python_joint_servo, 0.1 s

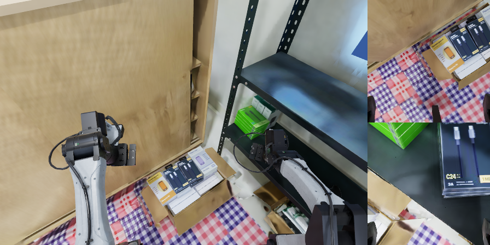R joints -2 80 54 -28 12 16, 361 -299 523, 57 -24 -78, -37 -93 1, 97. L joints 12 77 98 -85 6 11, 272 291 688, 44 -1 -90, 0 -100 1, 98. Camera -90 72 1264, 66 -1 -75, -4 -100 -2
right.servo_j([-0.032, 1.393, 0.944, -0.483, 0.218, 0.272])
right.gripper.move(0.097)
left.servo_j([0.213, 1.350, 1.709, -1.483, 0.102, 0.194])
left.gripper.move(0.098)

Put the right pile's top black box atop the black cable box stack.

right.servo_j([-0.028, 1.388, 0.947, -0.486, 0.228, 0.280])
right.gripper.move(0.098)
